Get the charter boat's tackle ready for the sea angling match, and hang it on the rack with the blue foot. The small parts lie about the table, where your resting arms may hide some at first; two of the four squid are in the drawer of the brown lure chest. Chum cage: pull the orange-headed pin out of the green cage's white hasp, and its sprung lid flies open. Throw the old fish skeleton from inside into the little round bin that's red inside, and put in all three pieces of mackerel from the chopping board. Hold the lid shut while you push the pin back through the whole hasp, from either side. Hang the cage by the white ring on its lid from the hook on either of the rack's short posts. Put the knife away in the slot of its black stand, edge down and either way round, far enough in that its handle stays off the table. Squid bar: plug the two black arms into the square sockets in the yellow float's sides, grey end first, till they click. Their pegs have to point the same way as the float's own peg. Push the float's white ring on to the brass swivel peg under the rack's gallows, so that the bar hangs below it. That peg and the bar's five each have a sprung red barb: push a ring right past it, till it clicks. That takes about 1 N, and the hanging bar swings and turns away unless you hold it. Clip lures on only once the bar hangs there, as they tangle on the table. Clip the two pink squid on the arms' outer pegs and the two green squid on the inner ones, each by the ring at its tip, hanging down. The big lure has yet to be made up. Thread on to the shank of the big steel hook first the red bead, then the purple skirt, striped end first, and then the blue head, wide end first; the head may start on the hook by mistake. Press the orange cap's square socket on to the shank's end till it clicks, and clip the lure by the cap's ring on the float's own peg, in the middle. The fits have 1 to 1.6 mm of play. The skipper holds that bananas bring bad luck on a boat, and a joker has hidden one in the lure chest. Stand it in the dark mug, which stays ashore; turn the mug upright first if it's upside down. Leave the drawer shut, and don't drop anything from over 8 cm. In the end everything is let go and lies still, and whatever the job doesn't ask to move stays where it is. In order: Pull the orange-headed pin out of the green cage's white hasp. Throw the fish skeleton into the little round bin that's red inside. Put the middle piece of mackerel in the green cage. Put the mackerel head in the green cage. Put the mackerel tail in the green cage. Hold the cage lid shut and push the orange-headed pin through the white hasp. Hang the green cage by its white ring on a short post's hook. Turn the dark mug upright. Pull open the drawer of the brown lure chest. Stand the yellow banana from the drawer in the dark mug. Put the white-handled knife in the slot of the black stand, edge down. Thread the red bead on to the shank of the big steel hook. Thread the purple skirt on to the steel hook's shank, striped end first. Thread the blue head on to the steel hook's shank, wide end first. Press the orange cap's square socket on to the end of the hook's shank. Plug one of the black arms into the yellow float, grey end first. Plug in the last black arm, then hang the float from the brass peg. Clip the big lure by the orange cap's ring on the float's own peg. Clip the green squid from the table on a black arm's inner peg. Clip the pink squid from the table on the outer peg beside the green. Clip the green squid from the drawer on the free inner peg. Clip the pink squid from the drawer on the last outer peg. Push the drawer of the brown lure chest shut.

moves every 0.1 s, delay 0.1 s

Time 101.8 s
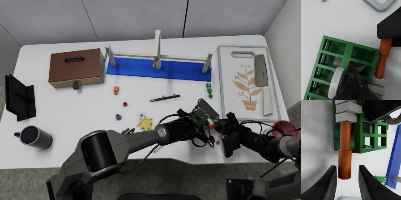C566 R557699310444564553473426561025 L537698310533590529562502421000

R523481492502502497522 L502486495
R530482508507507492511 L500474484
R535483526512512487500 L499460473
R542481540515518484500 L490452468501499497540
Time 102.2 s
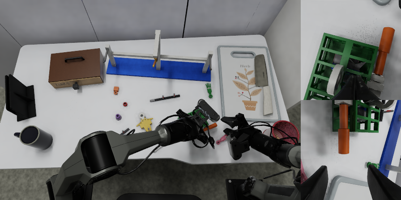C566 R564693310451564559471424558047 L535694306529591528561505421000

R548478546516521482500 L481450469502496495540
R547472544512525484500 L462459483504491494540
R545468540508528486500 L448467497506488493528
R516460527498532503500 L440473507507486492514
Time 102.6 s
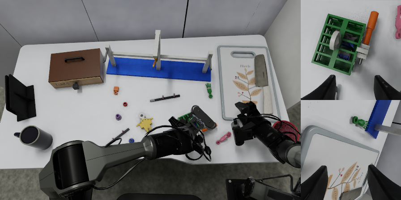C566 R578686323482561577470422555047 L522682298528591532567505426056

R488454515491534519500 L440474510508486491500
R470450497489536533500 L440473512509486490500
R466449483489537537500 L440473511509486490500
R460462469485527535500 L439473511509486491500
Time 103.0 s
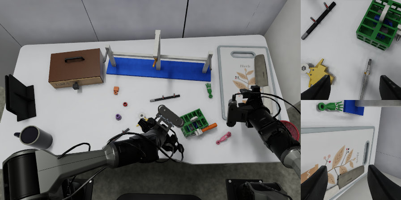C566 R573672325494566575503425566047 L502677299526587542577507437060

R455473461483517532500 L439474511508487491500
R452488460481508528500 L437475511508486491500
R450496463481505526500 L435476511509486492500
R454505473481512523500 L434476510509486493500
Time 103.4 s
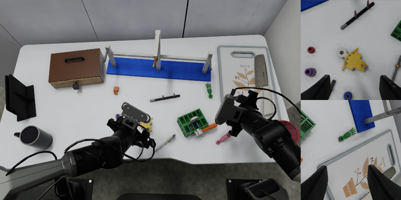C566 R555665312481577561540450577047 L477670303524580554588505453060

R458511482480519521500 L434476510509486494500
R466520494479532518500 L434477509509486494500
R471529502477539515500 L434477509509487494500
R477527506480539512500 L434478508509487495500
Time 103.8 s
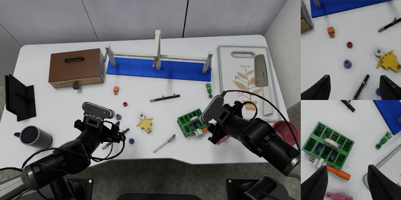C566 R542671306478586546570481569047 L453663306517574565595504470060

R481524507483534509500 L435479508508488495500
R486515507488525507500 L446480507508491495500
R490511507492518505500 L457480506509493496500
R494505505496511503500 L472482506508496497500
